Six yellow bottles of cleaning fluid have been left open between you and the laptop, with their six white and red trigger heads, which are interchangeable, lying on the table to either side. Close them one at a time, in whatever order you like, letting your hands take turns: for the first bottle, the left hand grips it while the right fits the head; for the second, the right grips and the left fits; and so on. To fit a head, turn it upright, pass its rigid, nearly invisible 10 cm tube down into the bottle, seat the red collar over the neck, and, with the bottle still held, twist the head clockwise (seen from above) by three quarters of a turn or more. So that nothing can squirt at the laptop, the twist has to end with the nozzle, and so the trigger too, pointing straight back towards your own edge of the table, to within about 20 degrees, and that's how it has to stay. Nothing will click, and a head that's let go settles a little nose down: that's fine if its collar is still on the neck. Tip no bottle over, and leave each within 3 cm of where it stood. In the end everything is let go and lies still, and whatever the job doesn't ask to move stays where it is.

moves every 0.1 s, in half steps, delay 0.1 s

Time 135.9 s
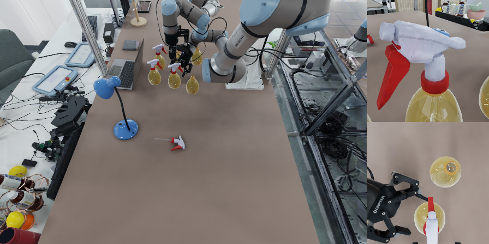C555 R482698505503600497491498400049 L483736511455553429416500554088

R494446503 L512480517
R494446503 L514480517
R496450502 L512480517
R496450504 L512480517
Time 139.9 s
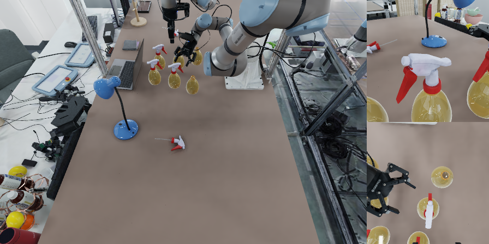C555 R482665504503600497507497400049 L489722521454553429416500554088

R496496504495320507500
R496498504495312507500
R494498505495306507500
R494498505495300507500
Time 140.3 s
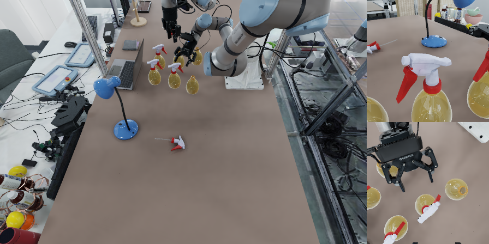C555 R482665504503600497568496427049 L489722521454553429416500554088

R494498505495294507500
R494498505495286508500
R494498503495280508500
R494498505493274509500
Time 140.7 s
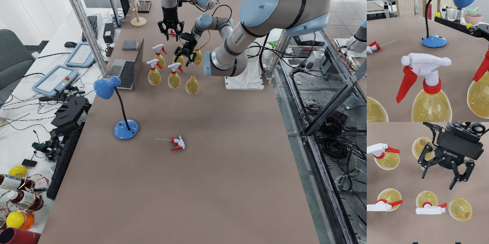C555 R482665505503600497600497498049 L489722521454553429416500554088

R494498505493268509500
R496498502493262509500
R496498502493256509500
R496498502493250509500
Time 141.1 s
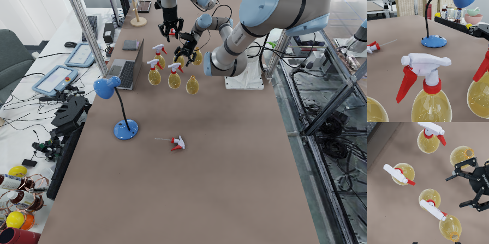C555 R482665505503600497582499557049 L489722521454553429416500554088

R496498502493244509500
R496498502493238509500
R496498502493232511500
R496498502493226511500
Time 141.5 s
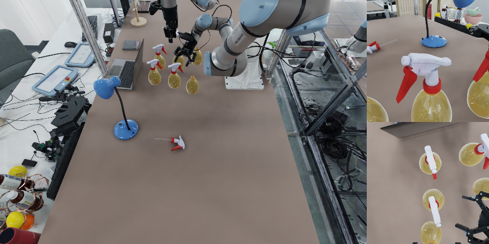C555 R481665505503600497526503597049 L489722521454553429416500554088

R496498502491220511500
R496498502491214511500
R496498502491208511500
R498498502491202511500
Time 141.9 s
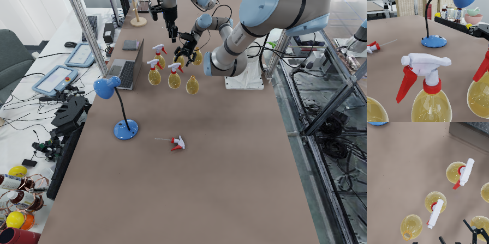C555 R481665505503600497456504590049 L489722521454553429416500554088

R498500502491196511500
R498500502491190511500
R498502502493230509500
R498502504495270508500
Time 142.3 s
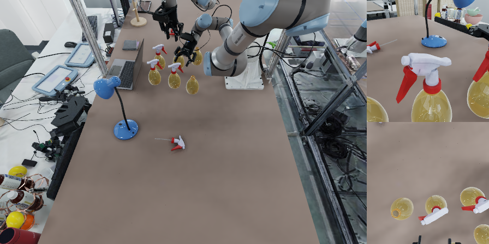C555 R481665504503600496408504539049 L489722521454553429416500554088

R496502504495312507500
R496502504496352504500
R496502504496392504500
R496502504498432502500
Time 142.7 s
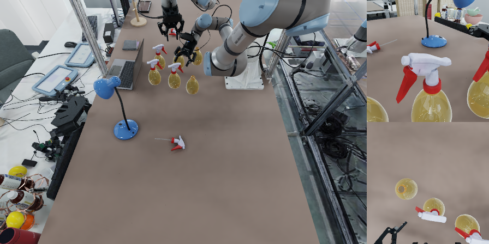C555 R481665504503600496404502473049 L489722521454553429416500554088

R496502504500464502500
R496502504500484500500
R496502504500492500500
R496502504
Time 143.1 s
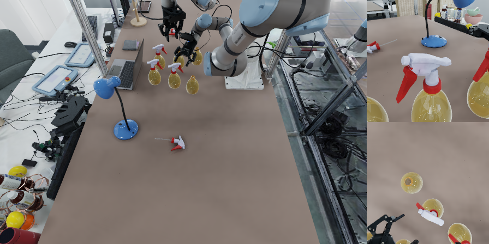C555 R481665504503600496412501452049 L489722521454553429416500554088

R496502504
R496502504
R496502504
hold
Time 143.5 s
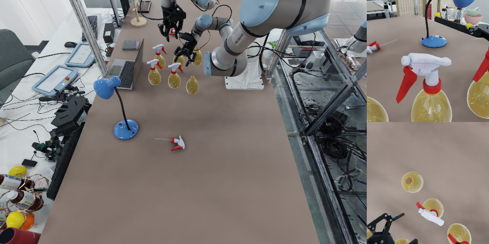C555 R481665505503600497413501451049 L489722521454553429416500554088

hold
hold
hold
hold
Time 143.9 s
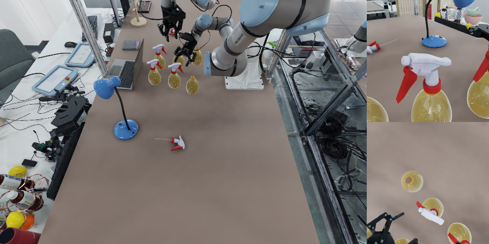C555 R481665505503600497413501451049 L489722521454553429416500554088

R497504506
R484522527500496502500
R465548561500492504500
R443578603501486506500
R421606652503480506500
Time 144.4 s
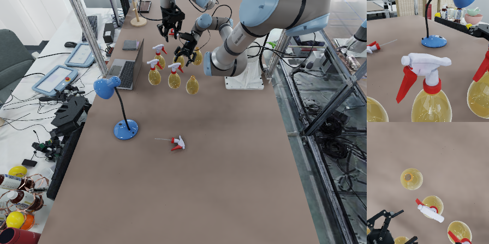C555 R479668508503600497413501450049 L489722521454553429416500554088

R405630701503474508500
R425606669503478506500
R422614706503474508500
R423620744503470508500
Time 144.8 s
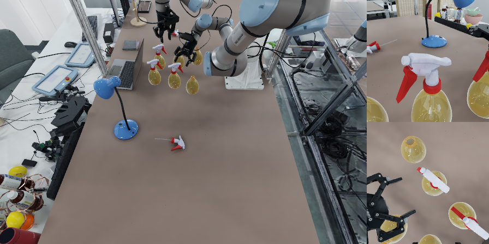C555 R469681528500600498418499443049 L489722521454553429416500554088

R440596702503476508500
R442602748505472508500
R460572686503478506500
R465580736505474508500
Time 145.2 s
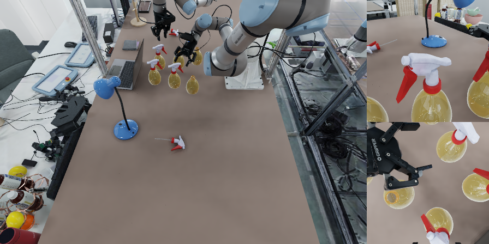C555 R461694554497600499424497434049 L489722521454553429416500554088

R475584781505468508500
R485566734505474506500
R498564775505470508500
R504544702505478506500
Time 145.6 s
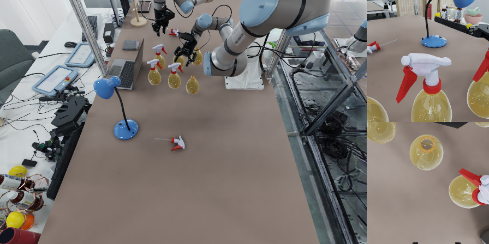C555 R457704584494600501432497426049 L489722521454553429416500554088

R519542739505474508500
R536538768505470508500
R534528720505476506500
R551522740505472506500
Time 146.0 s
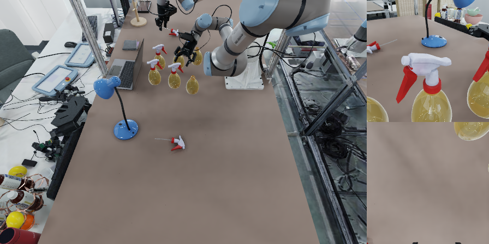C555 R459710613492600502441496420049 L489722521454553429416500554088

R568514741507472505500
R582508748507470505500
R569504691505476506500
R574498674505478506500
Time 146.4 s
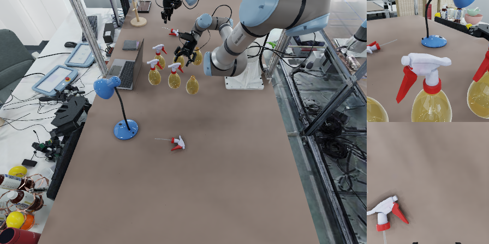C555 R466713642489599503450497413049 L489722521454553429416500554088

R572494650504480504500
R566492631504482504500
R555492602502486504500
R538494567502490502500
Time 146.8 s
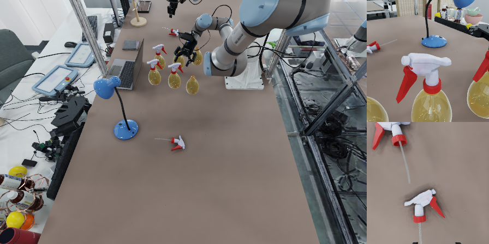C555 R474712662487599504457498410049 L489722521454553429416500554088

R521494538500494502500
R512496517
R505498506
hold
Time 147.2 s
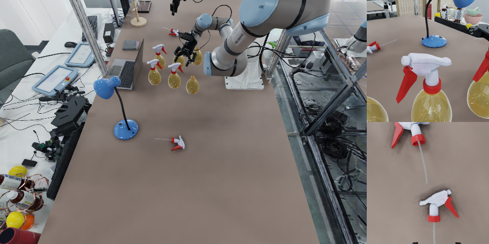C555 R478712668486599504460498408049 L489722521454553429416500554088

hold
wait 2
R494516499
R480562502
R466624503502500500500
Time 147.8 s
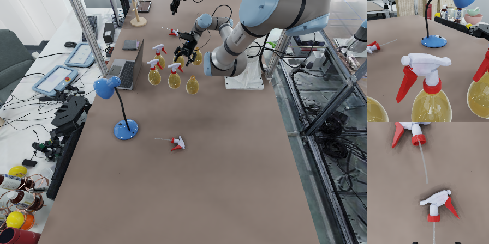C555 R478712668486599504461498408049 L489722521454553429416500554088

R458686504
R460724504
R470728505
R482692504
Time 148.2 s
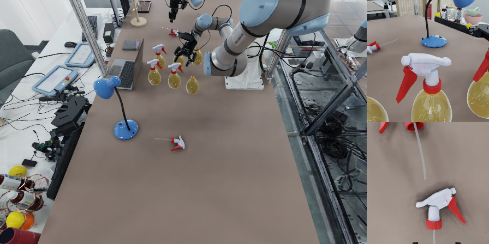C555 R473731669486599504461498408049 L489722521454553429416500554088

R492634503
R498582500
R500544500
R500524500
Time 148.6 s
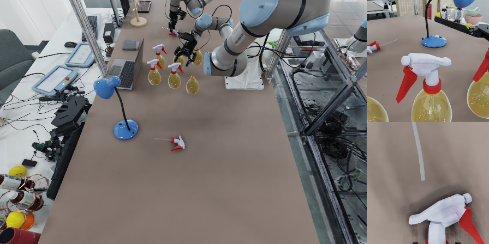C555 R471749669486599504461498408049 L489722521454553429416500554088

R500510500
hold
R500496500
R500494500
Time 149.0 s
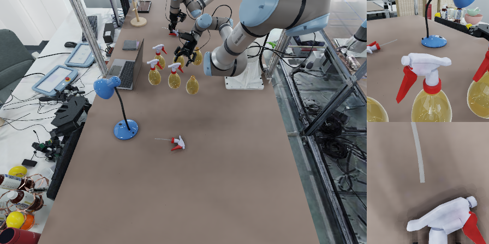C555 R471752669486599505461499408049 L489722521454553429416500554088

R500492500
R500492500
R500494500
R500496502
hold
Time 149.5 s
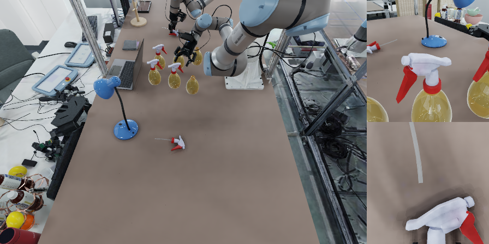C555 R471751669486599505461499408049 L489722521454553429416500554088

hold
hold
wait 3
R500502500500500500467
R500502500500500500467
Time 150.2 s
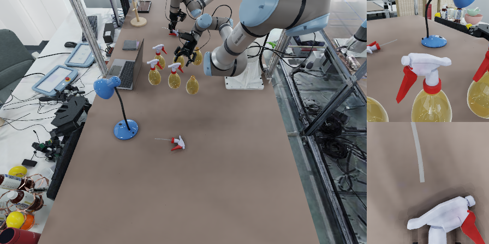C555 R471751669486599505461499408049 L489722521454553429416500554088

R500500498500500500467
hold
R500500498500500500476
R500498498500498500481
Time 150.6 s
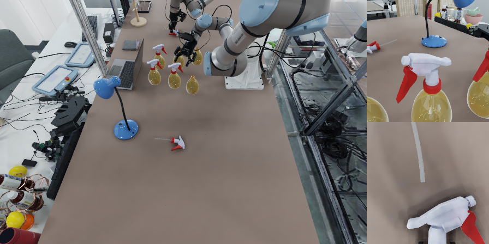C555 R471751670486599505461499408035 L489722521454553429416500554088

R497464468500498500481 L495474510
R492430436500498500481 L490450521
R487402403488510495490 L483426530508514495500
R483386379477520490490 L473406541517528490500
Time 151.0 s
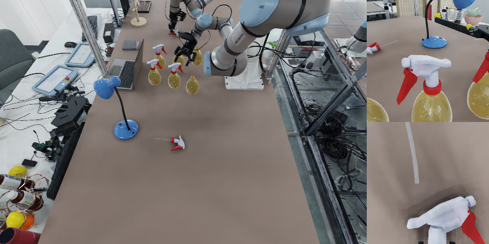C555 R471748666486599504461499408035 L489720522454553429416500554088

R482378363465530485490 L468398541525542486500
R486406393469526489490 L472422529521536488500
R486404387465528487490 L470422529523540486500
R486402383463532485490 L468420529525544486500
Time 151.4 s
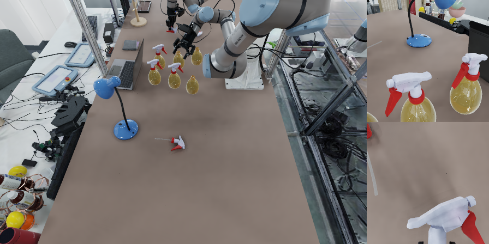C555 R469735652490599494452490413035 L486710527448561440424500565088

R482394369458534484490 L463412533529548483500
R481386355454538482490 L459404536531554483500
R484410387465530485490 L468424527525542486500
R484408383463530485490 L468420527525544486500
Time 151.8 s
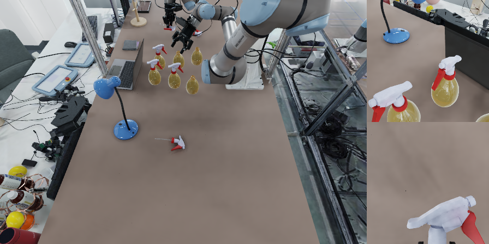C555 R468724637495598479440480423035 L482700530443570457437496578088

R483406379461532485490 L468418529527544486461
R482398367456534484490 L465410531529550483461
R481390355454538482490 L461402536531554483461
R481386349452540482490 L459398538532556481490
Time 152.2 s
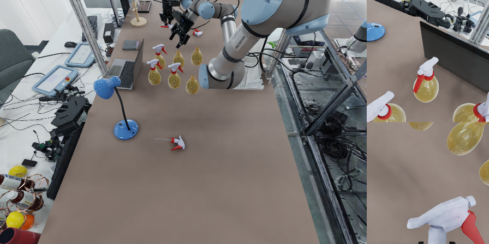C555 R466712621497593464429472435035 L478690534442578476452491587081

R484412385463530485490 L468420529525544486475
R484410383463530485490 L468418529525544486491
R483408381463532485490 L468416529527546486500
R482398367458534484490 L465408533529550483500
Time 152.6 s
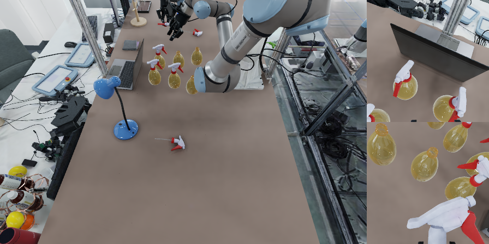C555 R464701605497586448418468452035 L474680538445584497470483594049

R479390355454538482490 L461400536533554483500
R486416385463528485490 L470420527525542488500
R487414381462530483490 L468418527525544488500
R485412377460530483490 L468416529527546486500
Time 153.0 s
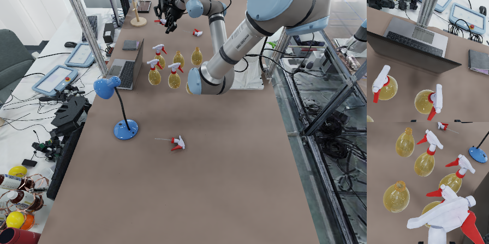C555 R461689590493576435411466470035 L470670542453586518487473596049

R484402365456534484490 L465408531529550483500
R481394353452538482490 L461402534530554481500
R486416385463530485490 L470422525525542486500
R485414381463530485490 L470418525525544486500
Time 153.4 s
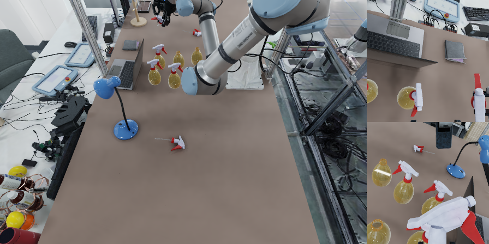C555 R459678574488564424406469489035 L466660545464586536504463593049

R485410377460530483490 L468412529527546486500
R489424397469524489490 L476430522521536490500
R495436420477518492490 L481448518515526493500
R499454448488510495490 L489466509510516497500
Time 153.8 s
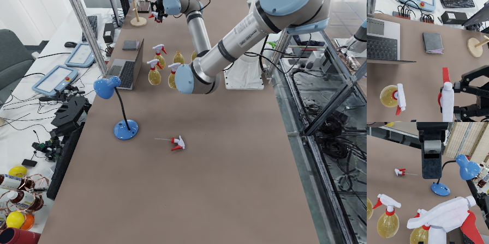C555 R457668561482553417404474505035 L462651548477584550517453587049

R503464466494504497490 L495480507504508500500
R504474478 L496488504
R505478484 L498492502
R505482486 L498494502
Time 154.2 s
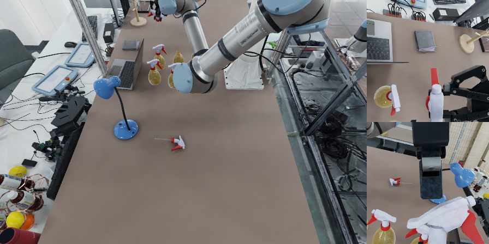C555 R457663556480550416403476509035 L461649549480582553520451585049

R505482488
R505484490
R505486492
R503486492
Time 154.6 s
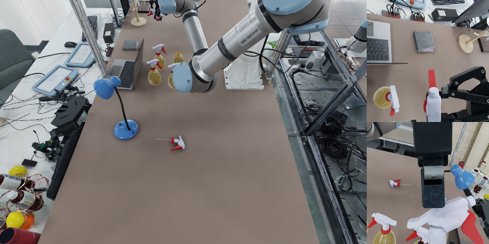C555 R458661554480550416403476509035 L461648549480582553521450584049

R503488492
R503488492
R503490494
R501490494
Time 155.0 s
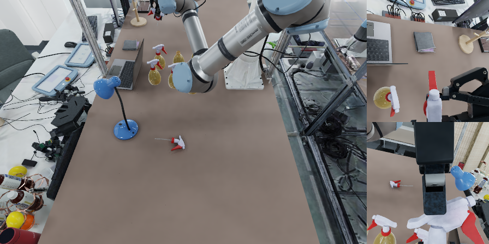C555 R458660553480550416403476509035 L461648549480582553521451584049

R502490496
R502490496
R502490496
R502490496
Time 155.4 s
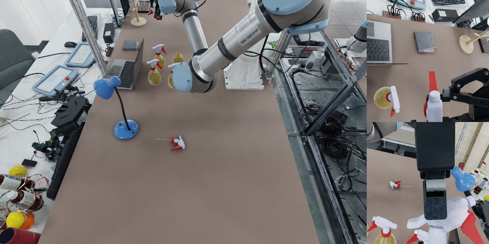C555 R458659553480550416403476508035 L461648549480582553521451584049

R502490496
R502490496
R502490496
R502490496
